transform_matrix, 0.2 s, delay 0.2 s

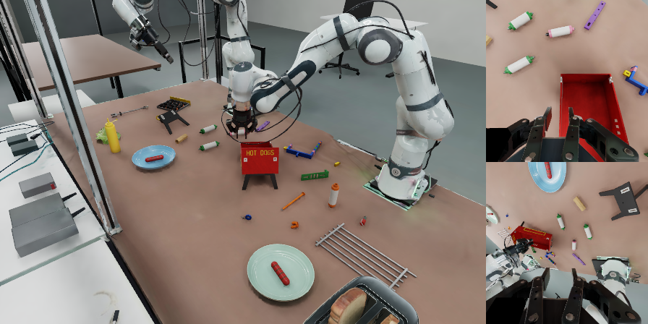R 439 -494 400, -39 55 -74, -39 -83 -40, 40. L 364 -40 149, -16 -23 -96, -81 59 -1, 30. Camera 1126 908 806, -53 -65 -55, -78 63 0
right matrix: 0.834 -0.394 -0.386 0.439 -0.138 -0.827 0.546 -0.494 -0.534 -0.402 -0.744 0.400; gripper: 0.040
left matrix: -0.566 -0.808 -0.162 0.364 -0.774 0.589 -0.232 -0.040 0.283 -0.006 -0.959 0.149; gripper: 0.030

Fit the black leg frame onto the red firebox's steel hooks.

right matrix: 0.579 -0.717 -0.387 0.467 -0.326 -0.639 0.696 -0.570 -0.747 -0.277 -0.604 0.397
left matrix: -0.571 -0.806 -0.159 0.371 -0.778 0.593 -0.209 -0.041 0.263 0.004 -0.965 0.138
